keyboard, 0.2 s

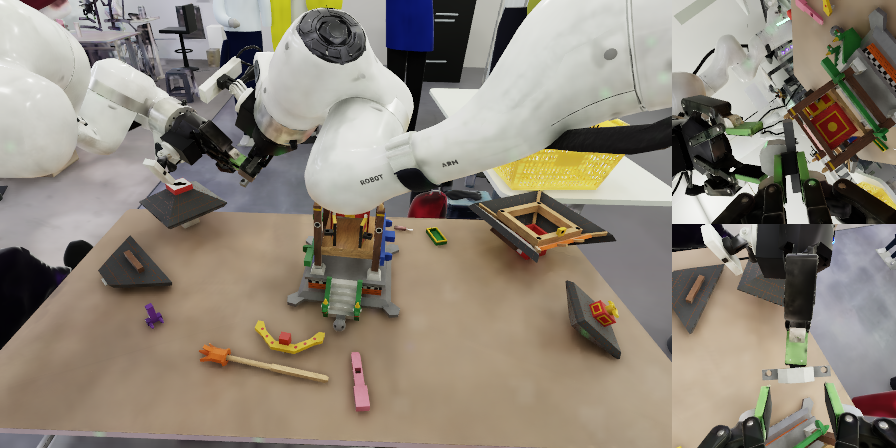R -133 294 613, -38 70 60, 45 -43 78, 52. L -170 319 650, 82 23 -52, 4 89 46, 15. Camera 577, 1 57 82, 100 -2 0

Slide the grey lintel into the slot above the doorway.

R> a2 f4 w3 L> x15
